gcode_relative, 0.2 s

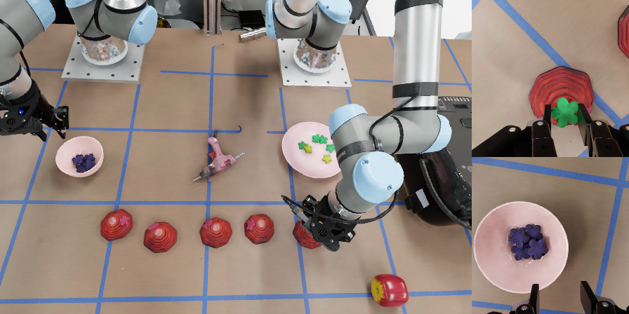R 417 -400 121, 0 0 -100, 18 -98 0, 43. L 641 271 57, 0 -5 -100, -70 -72 4, 29. Camera 857 11 802, -49 7 -87, 2 100 7

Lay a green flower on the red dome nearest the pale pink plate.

T1 G91 G1 X0.0 Y0.0 Z0.0 A0.0 B0.0 C0.0 S43.5
T2 G91 G1 X0.0 Y-0.1 Z-0.3 A0.0 B0.0 C0.0 S4.4
